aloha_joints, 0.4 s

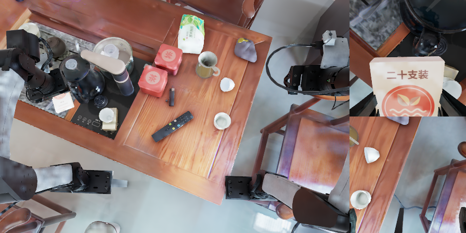R joints -12 77 99 -85 -5 -12, 273 -353 316, 47 0 -88, 2 -100 2, 98. L joints 10 82 74 -72 -2 -15, 271 366 178, 17 7 -98, 43 -90 1, 55. Camera -6 -11 819, 31 0 -95, 4 -100 1
[0.176, 1.424, 1.296, -1.258, -0.038, -0.266, 0.56, -0.216, 1.341, 1.723, -1.475, -0.093, -0.217, 1.00]

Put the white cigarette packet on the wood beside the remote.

[-0.097, 1.350, 1.226, -1.285, -0.056, -0.328, 0.52, -0.216, 1.341, 1.723, -1.475, -0.093, -0.217, 1.00]
